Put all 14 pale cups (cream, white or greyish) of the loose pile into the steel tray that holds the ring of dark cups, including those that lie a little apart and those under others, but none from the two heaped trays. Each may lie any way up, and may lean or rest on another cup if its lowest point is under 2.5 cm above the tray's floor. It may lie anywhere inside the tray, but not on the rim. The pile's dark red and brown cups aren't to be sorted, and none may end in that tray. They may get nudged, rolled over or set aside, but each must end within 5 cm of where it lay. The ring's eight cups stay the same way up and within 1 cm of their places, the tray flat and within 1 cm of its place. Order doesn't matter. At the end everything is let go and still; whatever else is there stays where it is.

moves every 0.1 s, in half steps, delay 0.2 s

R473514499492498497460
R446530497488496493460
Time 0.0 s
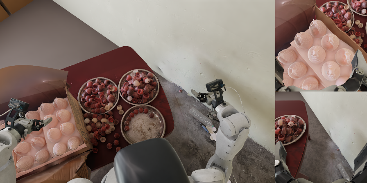C566 R579719361466529589593496537126e601768263 L391711321521559578596504472126e382720210

R430534494484494492460e543474494
R430536494484494492460e557464495
R432540494483494489460
R430540494483494489464
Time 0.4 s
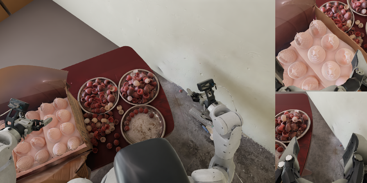C566 R569724361465538586592497539077e604765263 L391711321521559578596504472126e382720210

R430534494484494492480e537458526
R429534495484494492492e543450528
R434538495484494490500
R432538494484494490500
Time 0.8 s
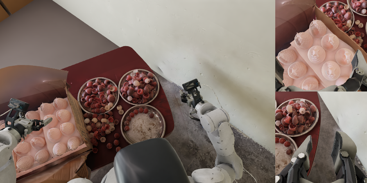C566 R556731360465550579591497542036e611758267 L391711321521559578596504472126e382720210

R431536496484494492500e502464552
R429534495484494492500e502460554
R436536496484494490500
R432536494484494492500
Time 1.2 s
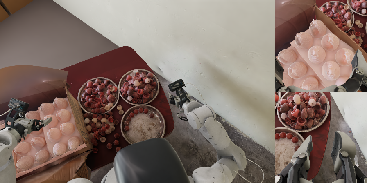C566 R543739359466561572589497545035e612752276 L391711321521559578596504472126e382720210

R431536496484494492500e473474556
R431534496484494492500e483454558
R435534497484496490500
R435534497484496492500
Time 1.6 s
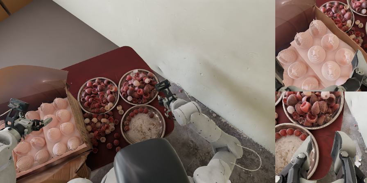C566 R529746358467571563587498549035e608747287 L391711321521559578596504472126e382720210

R434536495484494492500
R436536496484494492500e464458551
R436536496483496489500e459458549
R438534501484496490500
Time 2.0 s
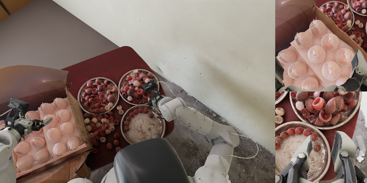C566 R516753357469579553586499552035e601740297 L391711321521559578596504472126e382720210

R435536497484494492500
R436538496484496492500e445474535
R436538496484496492500e441470534
R439536499484496490500
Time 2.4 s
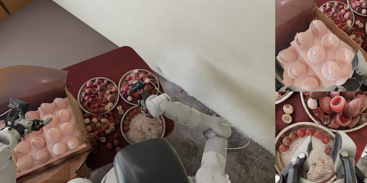C566 R503760356472586542584501554035e591735306 L391711321521559578596504472126e382720210

R439536499484498490500
R436536496484496492500
R436536494482496491500e431472519
R442534496484496492500e436464517
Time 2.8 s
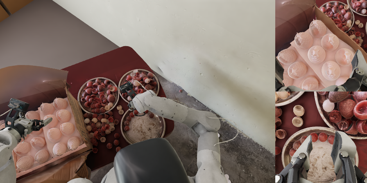C566 R490767355476592532582502556035e578730311 L391711321521559578596504472126e382720210

R468520507494498493500
R473518503493500495500
R470518500491500495500
R469516497491498495500e464472506
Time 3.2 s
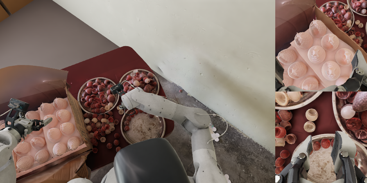C566 R480773354479595522581504558035e567726314 L391711321521559578596504472126e382720210

R479514499492498497500e476466506
R486510508
R488510504499500497500
R487508500
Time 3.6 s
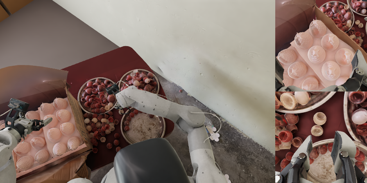C566 R474776353481597517581506559035e560723314 L391711321521559578596504472126e382720210

R490506498497500497500e486474503
R490506498e486468503
R495504507499500496500
R494506504
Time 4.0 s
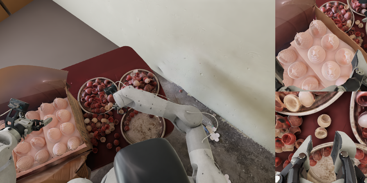C566 R471777353482597514580507559035e557720314 L391711321521559578596504472126e382720210

R496504501
Re497490501
Re501490503
R502500505
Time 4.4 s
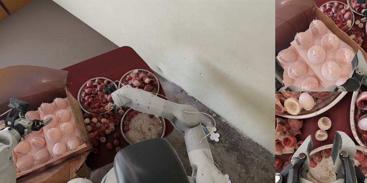C566 R470778353483598514581506559035e555718314 L391711321521559578596504472126e382720210

hold
hold
hold
hold
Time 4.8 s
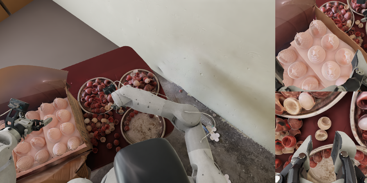C566 R471778353483598514581506559035e555717314 L391711321521559578596504472126e382720210

R499522504
R497538508
R500544506
R500536506
R499520502
R497518501e496492501
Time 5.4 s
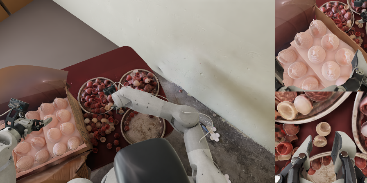C566 R470784355483598514581506559035e554720314 L391711321521559578596504472126e382720210

R497518503e494492500
R502516505
R501514504
R497514501
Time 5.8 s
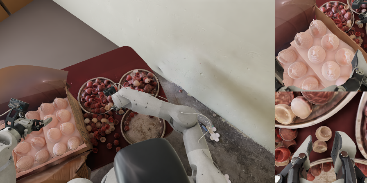C566 R469788355483598514581506559035e553720314 L391711321521559578596504472126e382720210

R497514501
R497514501
R499512502
R500508500
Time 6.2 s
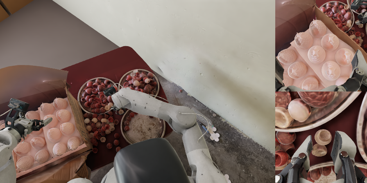C566 R469790356483598514581506559035e552721313 L391711321521559578596504472126e382720210

R500504500
hold
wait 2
R502502501500498500465
R502502501500498500465
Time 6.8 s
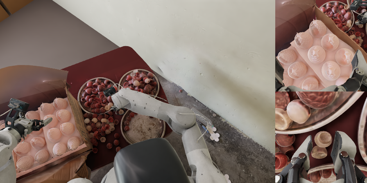C566 R469791356483598514581506559035e551721313 L391711321521559578596504472126e382720210

R502500501500500500473
R502500501500500500473
R502500501500500500474
R509460493
R516420487
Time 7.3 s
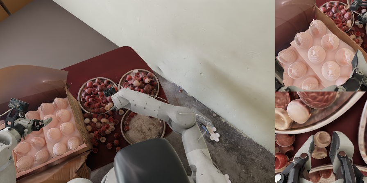C566 R469791356483598514580506560028e552721313 L391711321521559578596504472126e382720210

R507432492
R499470497
R499496497
R497498497
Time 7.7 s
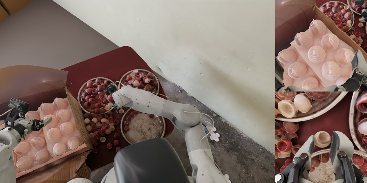C566 R471781355483598514580505559028e555717315 L391711321521559578596504472126e382720210

R497498497
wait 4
R518488479499496497490
R539478459497494497490
R540476459497494497490
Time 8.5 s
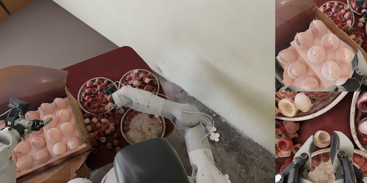C566 R471781354483598513580505560028e556716315 L391711321521559578596504472126e382720210

R542488456498492495490
R545496448498488495490e548470503
R550502446496488492490e549466501
R554500452499488491490
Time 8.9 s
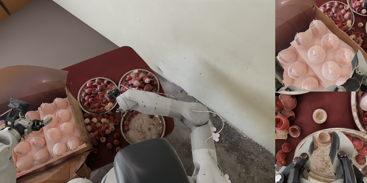C566 R479777345485598510577505564028e565713316 L391711321521559578596504472126e382720210

R552500446498488493490
R550502446498490493490
R550502446496490492490e541468494
R552502445496488494490e539462493
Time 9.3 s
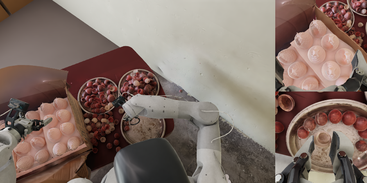C566 R489777334489599507572503569028e574709315 L391711321521559578596504472126e382720210

R554500452498488493490
R553502449498488493490
R552502445496488492490
R552502445496490492490e532470488
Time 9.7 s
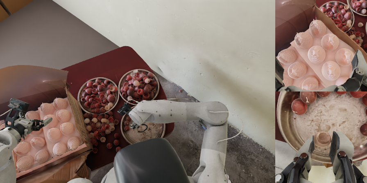C566 R499777323493600504567502574028e582703314 L391711321521559578596504472126e382720210

R550506446496490492490e530466488
R550508450498490493490
R547510453498490495490
R531508469499494496490
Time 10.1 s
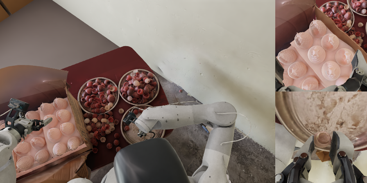C566 R509778312498600500561501579028e588699312 L391711321521559578596504472126e382720210

R516520485499496497490e501486498
R509530493499496497490e493490502
R510534495
R506528496
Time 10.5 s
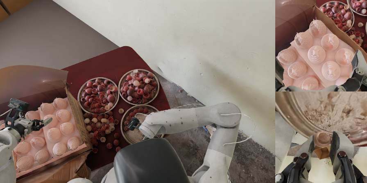C566 R514781307500600499558501581028e591698311 L391711321521559578596504472126e382720210

R504524495499498497490
R503518497
R503516499
R503516499
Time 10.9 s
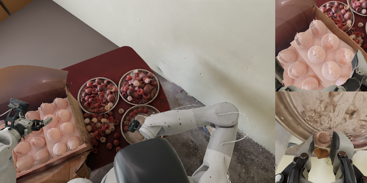C566 R515785306502600499557500582028e590698311 L391711321521559578596504472126e382720210

R503516499500498500490e496496501
R503514499e493494502
R503510499
R503506499
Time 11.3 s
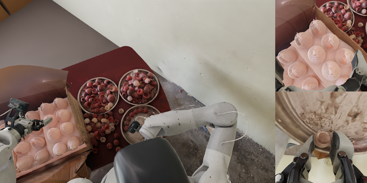C566 R515788306502600498556500583028e589699312 L391711321521559578596504472126e382720210

R500504500
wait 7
R500500500500498500514
R500500500500498500512
R502500501500500500510
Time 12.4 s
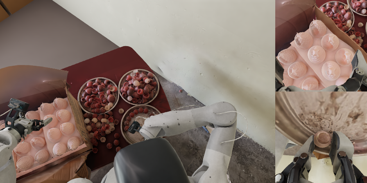C566 R515789306502600498556500583028e589699312 L391711321521559578596504472126e382720210

hold
hold
hold
hold
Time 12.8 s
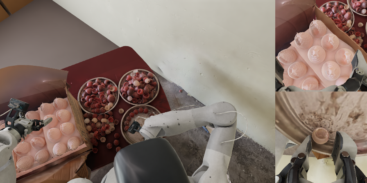C566 R515789306502600498556500583038e588698312 L391711321521559578596504472126e382720210

R489464513500496500500
R477428523501494503500
R456440546504492506500
R448474554504488506500
R448494555502488505500
R466498534501494503500
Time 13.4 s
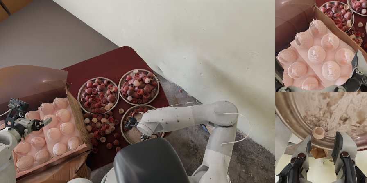C566 R510780311500600499551501586038e586694312 L391711321521559578596504472126e382720210

R466498534501496503500
R456498544501490504500
R446498555501490504500
R466500534501494503500e467492503
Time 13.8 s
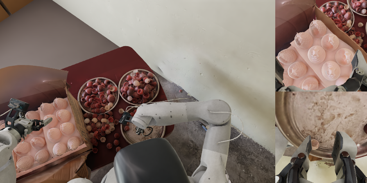C566 R502780320498600500545501589038e580694313 L391711321521559578596504472126e382720210

R466500534501494503500e467492503
R460500545501490503500
R448500555502490505500
R467500533501494504500
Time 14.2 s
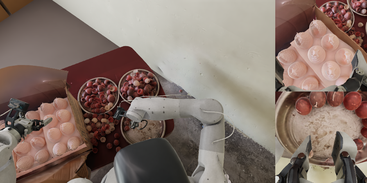C566 R494780328496600501539501592038e572694314 L391711321521559578596504472126e382720210

R467498533501494504500
R456498544501492504500
R450498550501492503500
R466500534501494503500
